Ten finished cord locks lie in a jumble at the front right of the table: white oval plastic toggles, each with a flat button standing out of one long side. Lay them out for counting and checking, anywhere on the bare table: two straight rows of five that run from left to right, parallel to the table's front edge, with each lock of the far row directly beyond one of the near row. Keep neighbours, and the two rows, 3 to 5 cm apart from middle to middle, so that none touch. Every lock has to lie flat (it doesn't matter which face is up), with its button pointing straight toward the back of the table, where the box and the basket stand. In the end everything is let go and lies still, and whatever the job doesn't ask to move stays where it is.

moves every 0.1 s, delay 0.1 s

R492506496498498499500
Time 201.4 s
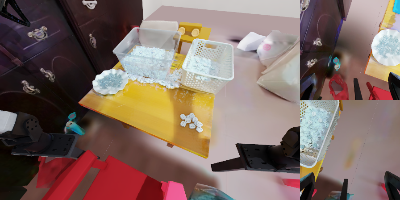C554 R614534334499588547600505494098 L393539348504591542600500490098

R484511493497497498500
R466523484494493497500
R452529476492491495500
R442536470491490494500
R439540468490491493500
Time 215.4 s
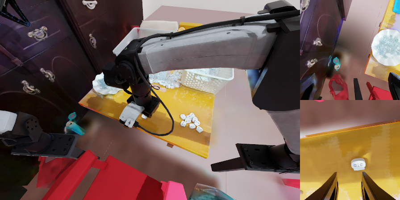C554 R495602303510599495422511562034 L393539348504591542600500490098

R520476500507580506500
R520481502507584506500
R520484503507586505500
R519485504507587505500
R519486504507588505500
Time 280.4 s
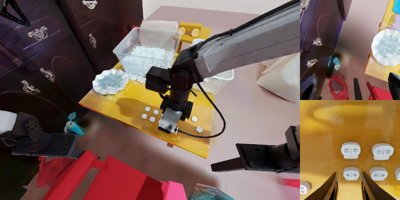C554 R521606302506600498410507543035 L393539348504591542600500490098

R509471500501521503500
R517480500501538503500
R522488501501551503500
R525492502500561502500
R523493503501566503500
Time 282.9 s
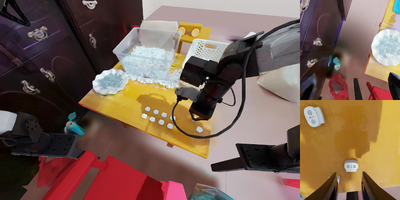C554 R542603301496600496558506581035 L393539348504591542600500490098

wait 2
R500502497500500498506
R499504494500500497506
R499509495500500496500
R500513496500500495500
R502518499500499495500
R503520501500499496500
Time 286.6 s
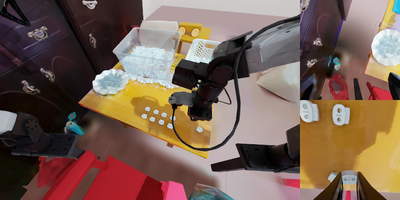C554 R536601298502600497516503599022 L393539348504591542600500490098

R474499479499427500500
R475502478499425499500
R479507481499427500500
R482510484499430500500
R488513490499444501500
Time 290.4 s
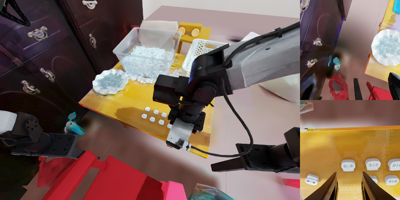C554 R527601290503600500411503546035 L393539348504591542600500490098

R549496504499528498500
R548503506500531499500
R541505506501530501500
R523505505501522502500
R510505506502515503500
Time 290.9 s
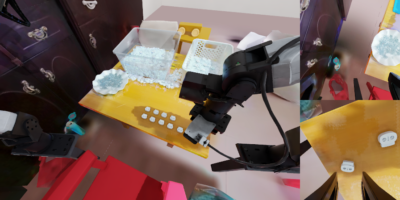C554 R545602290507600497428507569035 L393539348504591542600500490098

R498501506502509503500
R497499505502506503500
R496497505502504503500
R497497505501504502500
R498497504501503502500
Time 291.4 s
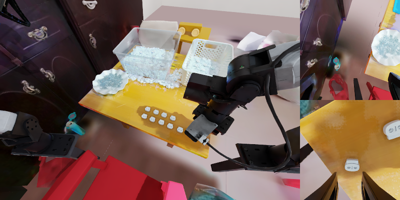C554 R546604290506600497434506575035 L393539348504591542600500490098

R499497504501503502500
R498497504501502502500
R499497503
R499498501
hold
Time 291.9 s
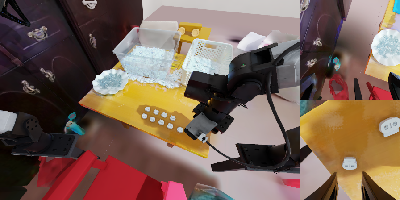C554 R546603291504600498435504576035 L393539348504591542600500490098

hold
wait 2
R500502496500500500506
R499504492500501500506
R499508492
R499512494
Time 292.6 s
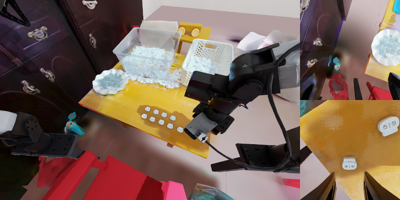C554 R546604291504600498437504577040 L393539348504591542600500490098

R499514498
R500516500
R499515502
R499514504
R499510503
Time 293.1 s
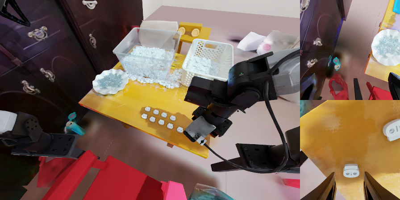C554 R546607290502600498437503578040 L393539348504591542600500490098

R500508502
R501506500
R502506499499498498500
R503506499499498497500
R503506499499498497500
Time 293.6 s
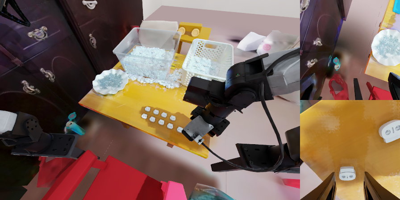C554 R545608291502600499438502578040 L393539348504591542600500490098

R503505499
R502502500
hold
hold
R501500500500500500477
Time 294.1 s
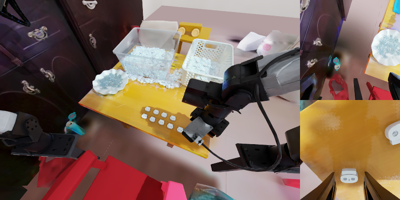C554 R546609291504600498436504577040 L393539348504591542600500490098

R501500500500501500477
R501500500500501500487
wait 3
R499493500500501500506
R498486501
R498476501
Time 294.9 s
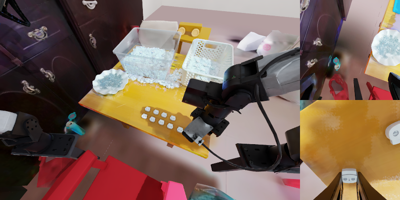C554 R546609291504600498436504577022 L393539348504591542600500490098

R497466502501502500500
R494469503501514501500
R494477503501526501500
R492488504500545500500
R489492506500559500500
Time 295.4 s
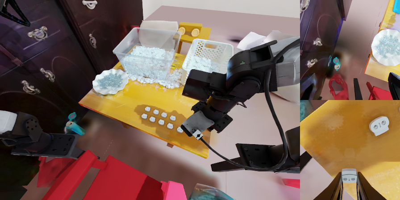C554 R545602291504600497447504585022 L393539348504591542600500490098

R482493509501571500500
R480495510501578500500
R480496510501582500500
R480496511501584501500
R479495511501585501500
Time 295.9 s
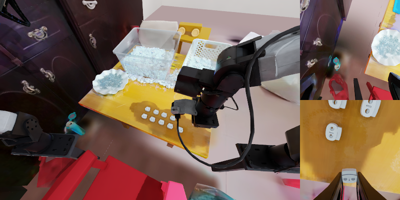C554 R539602294503600496537503593022 L393539348504591542600500490098

R479495511502586501500
R479497511501586501500
R480500510501586501500
R482505509501583500500
R484510509502579500500
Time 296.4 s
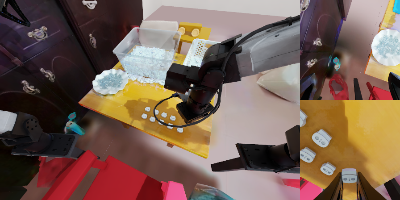C554 R533602297500600496596501528022 L393539348504591542600500490098

R487513507502564501500
R489514507503551502500
R490511506503533503500
R494510504502520502500
R496507504502511501500
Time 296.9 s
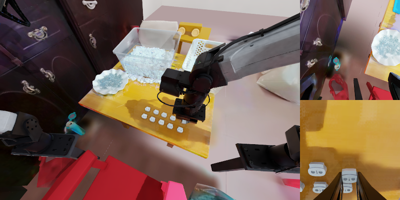C554 R530608298499600498592500462022 L393539348504591542600500490098

R496504503502506500500
R497502503502503500500
R498502503
R498501503
R499501503
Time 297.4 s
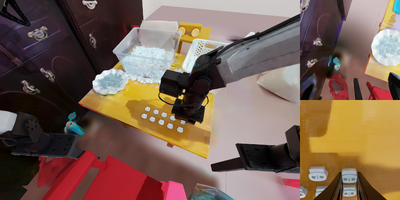C554 R529608298498600498591501458022 L393539348504591542600500490098

R499501502
R499500502
R499500502
R499499502
R499499502
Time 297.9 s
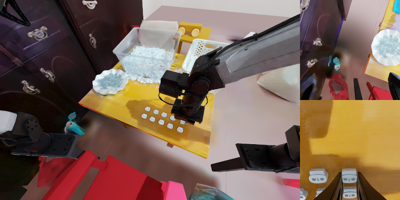C554 R529609299499600499590500457022 L393539348504591542600500490098

R499499501
hold
hold
hold
hold
R499499501500500501514
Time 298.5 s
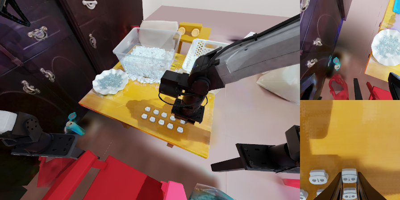C554 R529609299499600500590500457022 L393539348504591542600500490098

R499499501500500500513
R499499500500500500508
hold
hold
hold
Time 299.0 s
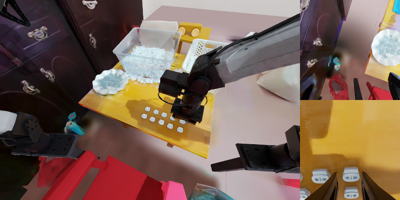C554 R529609299499600500590501457034 L393539348504591542600500490098

R500492500
R499484501
R501466499
R505451497
R522440486
R537433478
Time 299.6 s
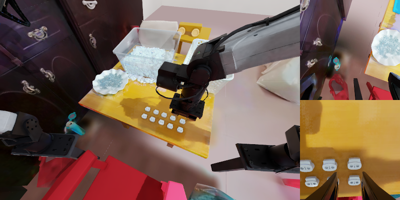C554 R527600300498600500590501457034 L393539348504591542600500490098

R553447468
R560463462498500497500
R555485465497500495500
R545496472497500495500
R526501483498500496500
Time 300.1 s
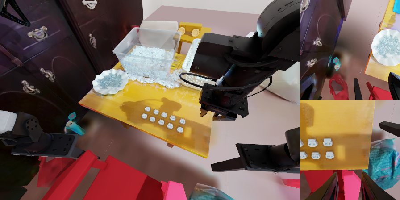C554 R545582290497600501590503457034 L393539348504591542600500490098

R514502489498500498500
R507501493
R506501495
R506501495
R506501495
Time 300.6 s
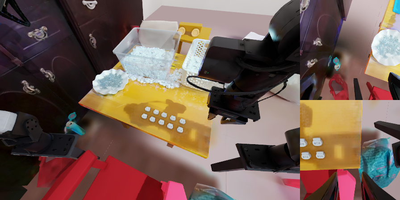C554 R547582288498600500590502457034 L393539348504591542600500490098

R504500495
R502499496
R501500497
R500501498
hold
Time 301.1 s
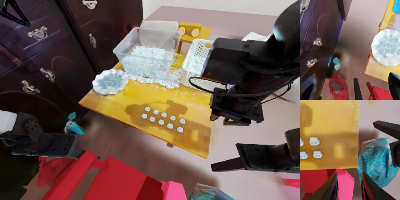C554 R548582287498600500590501457034 L393539348504591542600500490098

hold
hold
hold
hold
hold
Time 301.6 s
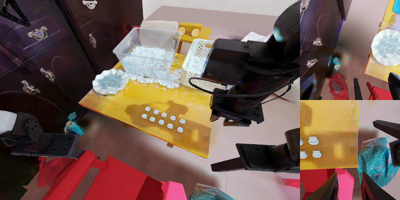C554 R548582287498600499590501457034 L393539348504591542600500490098

hold
hold
hold
hold
hold
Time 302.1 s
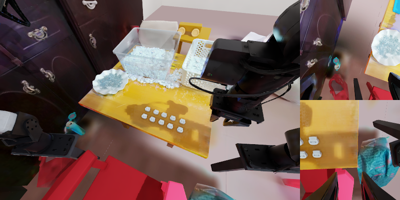C554 R548582287498600499590501457034 L393539348504591542600500490098

hold
hold
hold
hold
hold
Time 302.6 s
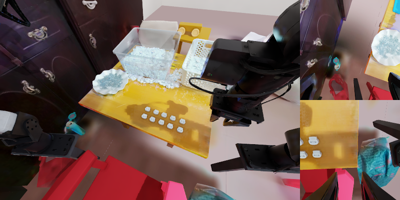C554 R548582287498600499590501457034 L393539348504591542600500490098

done
